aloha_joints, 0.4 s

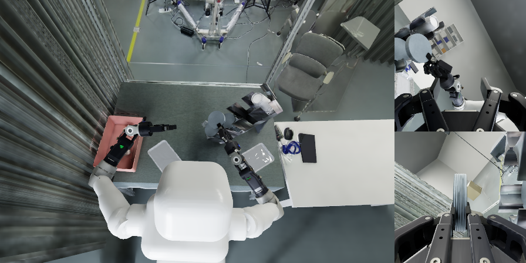R joints -12 -33 27 -115 -4 16 -4, 470 -158 319, 90 43 7, 29 -49 -82, 15. L joints -41 38 -40 -86 45 -23 -55, 416 80 397, 2 -99 14, -53 11 84, 66. Camera -15 -25 1223, 44 -1 -90, 1 -100 2
[-0.716, 0.660, -0.693, -1.507, 0.780, -0.399, -0.958, 0.74, -0.204, -0.569, 0.477, -2.000, -0.065, 0.273, -0.064, 0.17]

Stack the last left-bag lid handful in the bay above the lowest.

[-0.708, 0.665, -0.657, -1.512, 0.784, -0.370, -0.985, 0.76, -0.228, -0.558, 0.475, -1.968, -0.042, 0.338, -0.084, 0.00]
